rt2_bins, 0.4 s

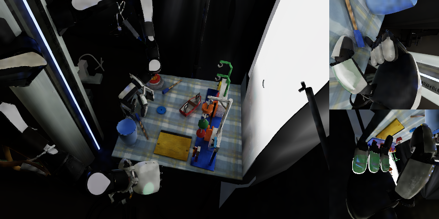R 349 -300 112, -34 83 -45, -91 -18 36, 47, tips 49 114 70, 59 48 83, 27 85 -4, 45 78 -12, 57 81 -32. L 267 -39 12, 18 -22 -96, -80 -60 -1, 30, tips 37 -101 73, 40 -48 80, 18 -76 6, 34 -76 -8, 48 -75 -21. Camera 505 -573 815, -13 59 -79, 98 21 0

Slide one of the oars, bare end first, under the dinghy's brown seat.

0 128 128 128 128 128 128 114 128 128 128 128 128 128 128 128 128 128 128 128 128 128 128 128 127 128 126 128 128 255 128 132 127 128 124 126 128 128 128 128 128 128 128 128 128
